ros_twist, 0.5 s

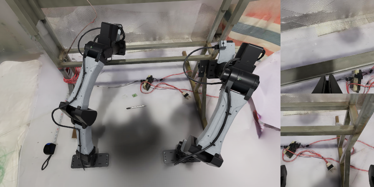R 285 -339 440, 82 0 -57, 0 -100 0, 98. L 481 57 390, 79 -17 -59, -19 -98 1, 5. Camera -138 -32 927, 52 -1 -85, -4 -100 -2

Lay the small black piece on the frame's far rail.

right_twist: {linear: {x: 0.000, y: 0.000, z: 0.000}, angular: {x: 0.00, y: 0.00, z: 0.00}}
right_gripper: {position: 0.098}
left_twist: {linear: {x: 0.000, y: 0.000, z: -0.001}, angular: {x: 0.00, y: -0.01, z: 0.01}}
left_gripper: {position: 0.000}
